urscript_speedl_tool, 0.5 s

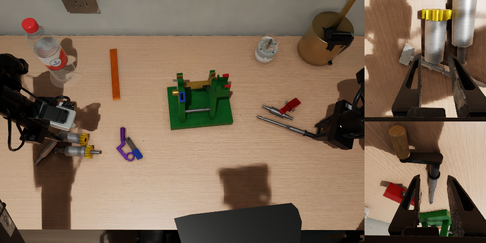R 341 644 229, -30 95 12, -39 -1 -92, 29. L -298 635 224, 27 96 -4, -17 0 -99, 30. Camera 683, 0 93 37, 100 0 0

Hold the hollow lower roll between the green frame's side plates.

speedl(in_tool([0.000, 0.001, 0.041, 0.00, 0.00, 0.00]), a=5) # right
rq_move(178) # right
speedl(in_tool([0.000, 0.000, 0.034, 0.00, 0.00, 0.00]), a=5) # left
rq_move(176) # left
